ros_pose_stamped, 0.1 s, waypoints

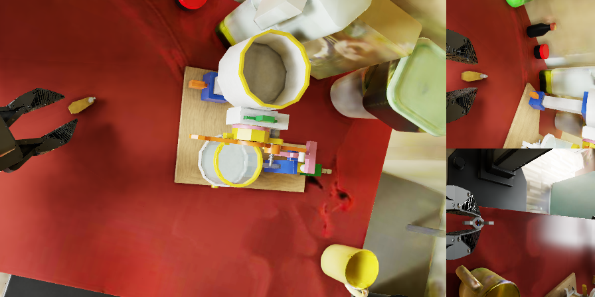R 207 -321 61, -2 70 -71, 100 3 0, 18. L 448 309 52, 62 -60 -50, -70 -72 0, 35. Camera 366 336 868, 12 -35 -93, 28 -89 37
right_pose: {position: {x: 0.2070, y: -0.3210, z: 0.0614}, orientation: {x: -0.643, y: -0.666, z: -0.264, w: 0.270}}
right_gripper: {position: 0.0177}
left_pose: {position: {x: 0.4478, y: 0.3091, z: 0.0521}, orientation: {x: 0.802, y: -0.325, z: 0.464, w: 0.189}}
left_gripper: {position: 0.0349}

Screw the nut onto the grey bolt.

right_pose: {position: {x: 0.2068, y: -0.3285, z: 0.0704}, orientation: {x: -0.594, y: -0.739, z: -0.207, w: 0.241}}
right_gripper: {position: 0.0000}
left_pose: {position: {x: 0.4476, y: 0.3087, z: 0.0521}, orientation: {x: 0.802, y: -0.324, z: 0.464, w: 0.189}}
left_gripper: {position: 0.0351}
